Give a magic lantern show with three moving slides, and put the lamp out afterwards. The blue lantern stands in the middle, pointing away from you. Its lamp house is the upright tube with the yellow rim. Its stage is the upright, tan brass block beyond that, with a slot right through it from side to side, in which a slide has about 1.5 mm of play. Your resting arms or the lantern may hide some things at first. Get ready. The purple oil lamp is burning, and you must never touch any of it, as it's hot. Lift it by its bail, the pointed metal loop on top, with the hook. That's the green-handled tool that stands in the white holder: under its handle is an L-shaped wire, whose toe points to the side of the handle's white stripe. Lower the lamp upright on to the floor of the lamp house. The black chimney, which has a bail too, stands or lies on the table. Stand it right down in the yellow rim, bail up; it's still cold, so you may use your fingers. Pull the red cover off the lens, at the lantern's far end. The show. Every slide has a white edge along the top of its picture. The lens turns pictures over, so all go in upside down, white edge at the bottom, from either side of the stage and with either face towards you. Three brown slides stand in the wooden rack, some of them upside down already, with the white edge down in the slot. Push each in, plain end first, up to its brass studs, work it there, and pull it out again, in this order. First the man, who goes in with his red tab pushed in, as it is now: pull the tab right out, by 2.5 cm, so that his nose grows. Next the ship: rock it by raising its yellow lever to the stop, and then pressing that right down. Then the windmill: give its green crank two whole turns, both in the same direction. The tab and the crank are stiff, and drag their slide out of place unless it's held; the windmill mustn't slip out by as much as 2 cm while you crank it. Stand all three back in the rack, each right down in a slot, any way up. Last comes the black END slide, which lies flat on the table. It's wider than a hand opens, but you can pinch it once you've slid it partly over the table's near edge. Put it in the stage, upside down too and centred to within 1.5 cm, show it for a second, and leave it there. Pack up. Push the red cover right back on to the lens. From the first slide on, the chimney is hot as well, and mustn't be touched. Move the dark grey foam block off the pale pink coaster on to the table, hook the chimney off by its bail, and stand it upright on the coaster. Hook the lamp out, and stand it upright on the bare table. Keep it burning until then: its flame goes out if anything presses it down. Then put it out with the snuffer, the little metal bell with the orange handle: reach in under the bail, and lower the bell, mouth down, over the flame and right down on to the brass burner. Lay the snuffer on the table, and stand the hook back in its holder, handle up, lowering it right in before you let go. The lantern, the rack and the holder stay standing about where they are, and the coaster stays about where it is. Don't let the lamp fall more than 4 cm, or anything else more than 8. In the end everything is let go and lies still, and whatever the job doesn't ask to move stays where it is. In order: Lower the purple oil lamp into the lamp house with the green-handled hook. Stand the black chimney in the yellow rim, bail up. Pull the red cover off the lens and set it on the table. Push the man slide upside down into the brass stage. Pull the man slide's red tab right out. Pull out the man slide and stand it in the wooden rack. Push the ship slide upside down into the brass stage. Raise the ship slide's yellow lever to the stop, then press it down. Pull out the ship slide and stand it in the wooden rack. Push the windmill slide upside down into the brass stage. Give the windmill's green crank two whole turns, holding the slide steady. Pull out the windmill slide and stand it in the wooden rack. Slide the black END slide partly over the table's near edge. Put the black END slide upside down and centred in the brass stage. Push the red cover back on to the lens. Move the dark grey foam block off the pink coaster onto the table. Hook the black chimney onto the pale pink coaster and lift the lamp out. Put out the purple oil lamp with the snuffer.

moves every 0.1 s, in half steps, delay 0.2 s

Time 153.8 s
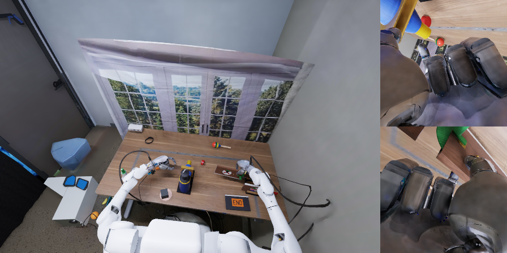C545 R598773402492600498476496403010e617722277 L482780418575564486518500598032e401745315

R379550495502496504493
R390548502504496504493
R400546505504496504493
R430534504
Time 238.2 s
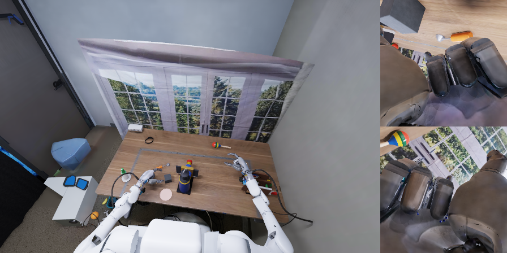C545 R582757418415533540458501409070e614729280 L452797403566573520472499596073e388743278

L373456496507486489489
L371456496507484487492
L373454498507482487488
L375454497507482487492
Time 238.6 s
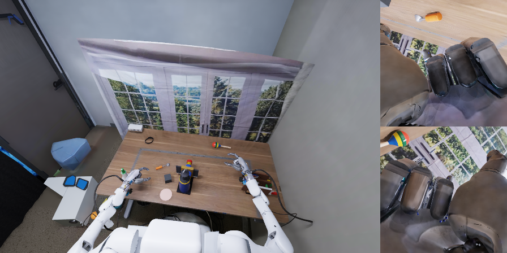C545 R582757418415533540458501409070e614729280 L429787402570566529463498593058e383737272

L375456499507482487491
L374460502505480487495
L372470502505478487500
L371480500505478487500
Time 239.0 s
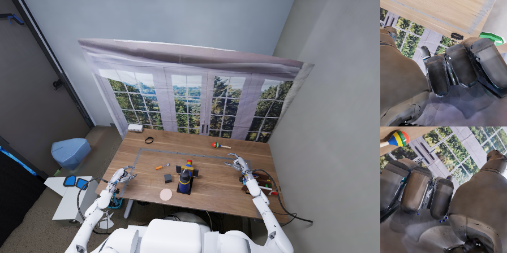C545 R582757418415533540458501409070e614729280 L405778403572557540452498588043e382734269

L383504499503478492500
L398518499501480494500
L432522498500486496500
L458520498500492498500
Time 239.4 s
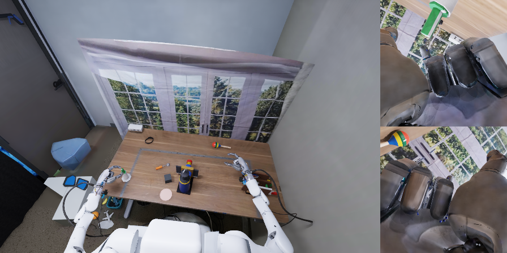C545 R582757418415533540458501409070e614729280 L381775402569551552440499580041e382735269

L484510499
L494506501
hold
hold
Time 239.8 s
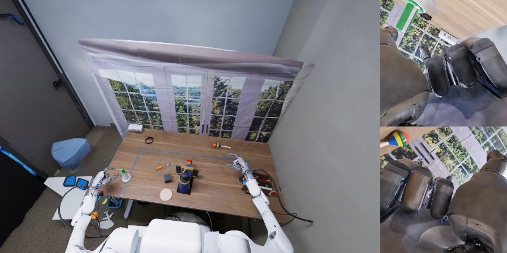C545 R582757418415533540458501409070e614729280 L373778402567550555436500577041e383737271

hold
L524514516487500495500
L545526532475502490500
L557526533481504494500
L551526529492502497500
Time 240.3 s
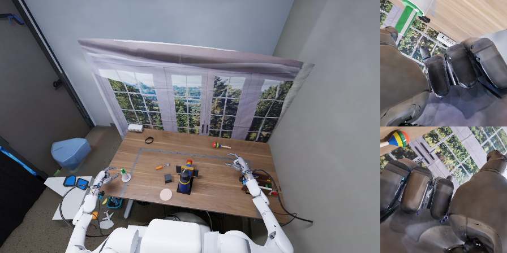C545 R582757418415533540458501409070e614729280 L375781404568551553436506576041e383737272

L530518517498500498460
L513504509500500498460
L500500502500500500487
L500500502500500500488
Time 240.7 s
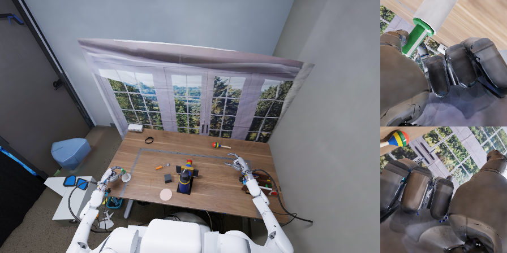C545 R582757418415533540458501409070e614729280 L383785409570553548437513577015e383737273

L500500502500500500488
L500476500
L500454500
L500426500
L500414498
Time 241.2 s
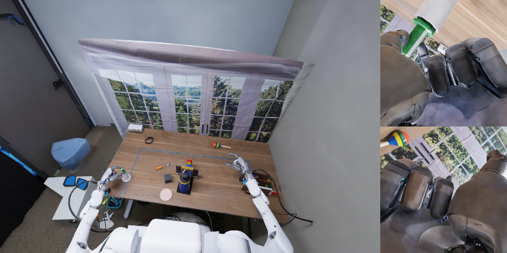C545 R582757418415533540458501409070e614729280 L383782409570553549437513576015e382736272

L500406498
L500404498
L500440498
L498476498
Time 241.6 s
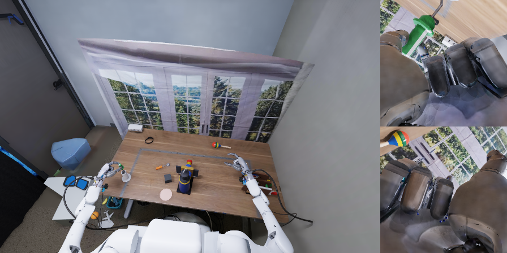C545 R582757418415533540458501409070e614729280 L383766409570553549437513576015e379730267

hold
hold
hold
hold
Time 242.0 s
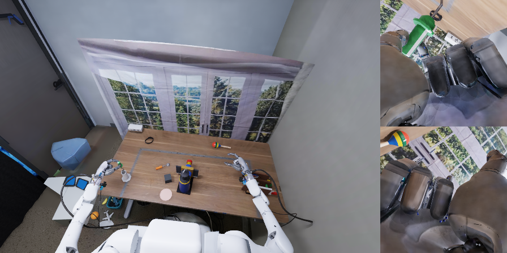C545 R582757418415533540458501409070e614729280 L383761409570553548437513577015e377727266

L518494498498506498490
L536486499495512494490
L574466501495526490490
L600454501493534487490
L614444499493540487490
L616446495493540487490
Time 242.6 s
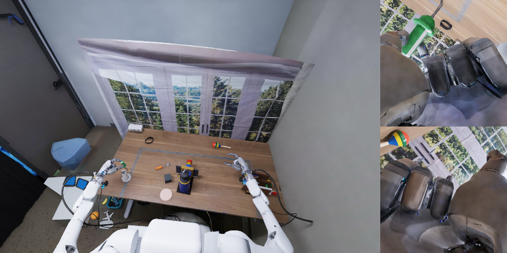C545 R582757418415533540458501409070e614729280 L393757408578550537448520583015e376725268

L613448486495540486490
L615448479495540486490
L614448471497540486490
L613448467499540486490
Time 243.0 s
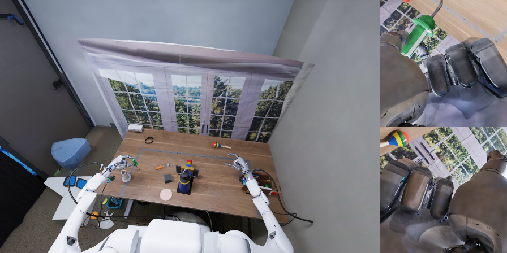C545 R582757418415533540458501409070e614729280 L416747406590543511475529592015e374723275

L611452460499540486490
L610452456501540488490
L608454450503538490490
L607454446503538490490
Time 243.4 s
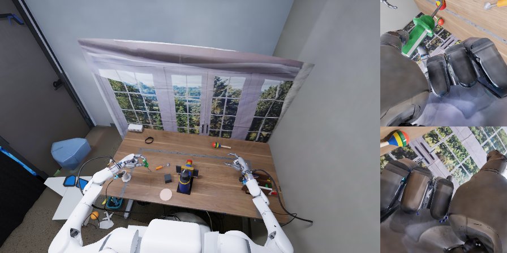C545 R582757418415533540458501409070e614729280 L437738398593533484505532595015e374722282

L607454444505538491490
L607454442507538493490
L609456442510538495490
L609458444512538497490
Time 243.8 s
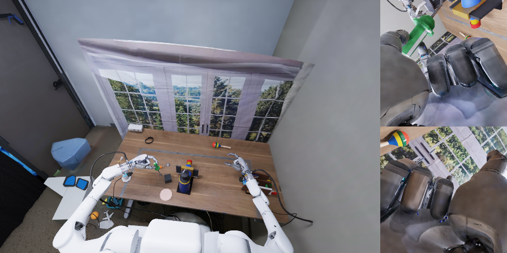C545 R582757418415533540458501409070e614729280 L458729387588528461531529591015e374722290

L614456451514540501490
L617456459516540503490
L617458483521538508490
L616460499521536512490
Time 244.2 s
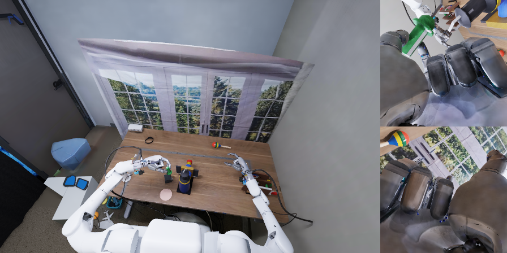C545 R582757418415533540458501409070e614729280 L480722377575531441554523581015e378724303

L607462526521530514490
L596466541520526516490
L568474538515516511490
L545478526511510507490
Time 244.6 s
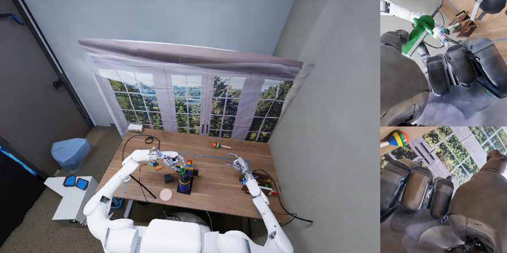C545 R582757418415533540458501409070e614729280 L500718378556546431569520570015e390727324

L519492514504506504490
L509494505
L504498500
L502498498
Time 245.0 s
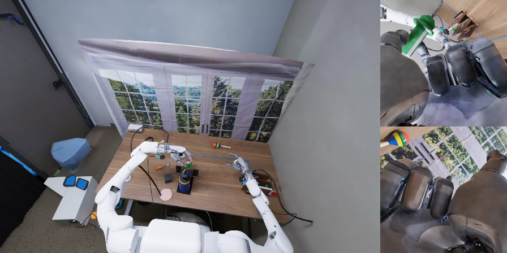C545 R582757418415533540458501409070e614729280 L507715382549552430572520566015e399725336

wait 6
L495512509500496500490
L489526515500494500490
L486532517
L487526515
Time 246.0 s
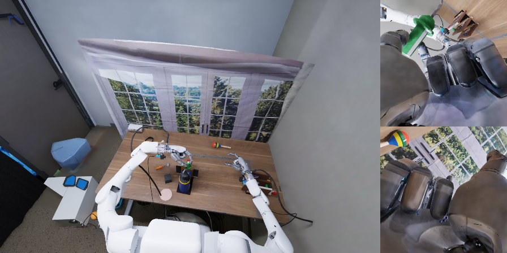C545 R582757418415533540458501409070e614729280 L507716383550552431572519566015e399725336

L488514517
L486508517
L486504519
L486500519
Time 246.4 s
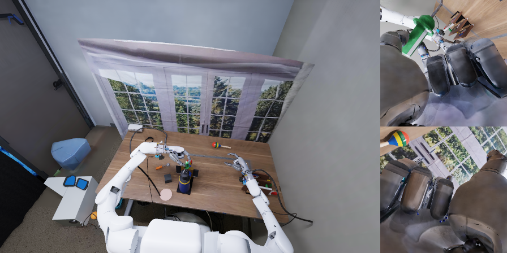C545 R582757418415533540458501409070e614729280 L505720386551552431571519567015e399726335

L491500511
L496498504
L500490500
L500482500
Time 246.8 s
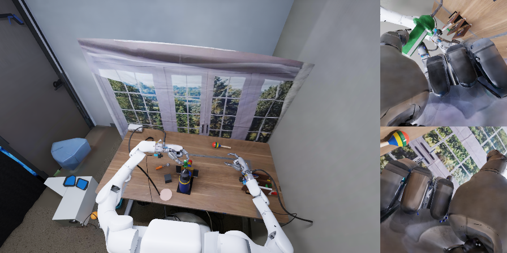C545 R582757418415533540458501409070e614729280 L503720388551552432571520568015e400725336

L498472502e491480507
L496466502e489476507
L498454504
L500442502
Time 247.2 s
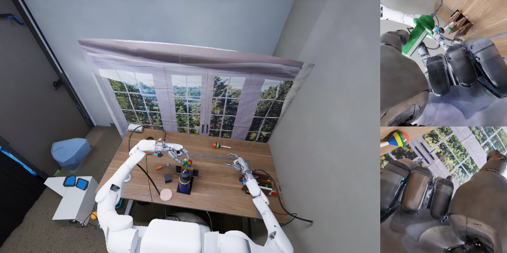C545 R582757418415533540458501409070e614729280 L503716388551552431571520567015e399724337

L498458502
L496482502
hold
hold
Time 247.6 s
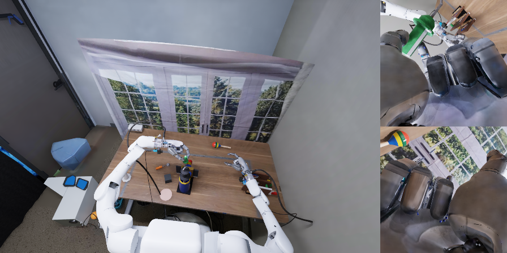C545 R582757418415533540458501409070e614729280 L503708388551552431571519567015e398720339

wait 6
L471496495501496506490
L441492489499492510490
L433492492499492512490
L435514492499490512490
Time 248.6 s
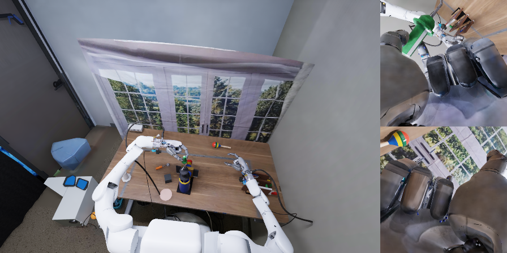C545 R582757418415533540458501409070e614729280 L500708387551553432570521569015e396719337

L437530492499488512490
L437538494499488512490
L453550492501490508490e459482450
L465564493500490504490e465492449
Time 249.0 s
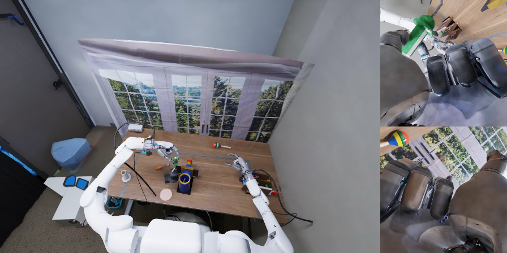C545 R582757418415533540458501409070e614729280 L487710386551557435563527573015e386714329

L469576491498490504490
L473578488500490500490
L477578488502490498490
L476580484500492496490
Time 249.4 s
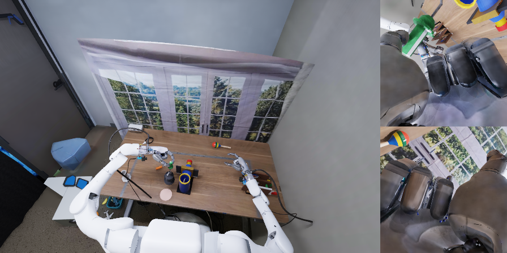C545 R582757418415533540458501409070e614729280 L480721385554558439557528577015e380713320

L474578480499494494490e494532452
L472574479499492494490e496536452
L474564480499492492490
L480546484499496494490
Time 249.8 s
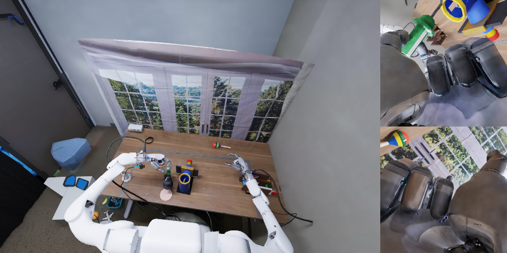C545 R582757418415533540458501409070e614729280 L475735382559558443554525581015e377716311

L483538486499496494490
L483530488499496494490
L483530488500496496490e504526474
L485524489e506528477
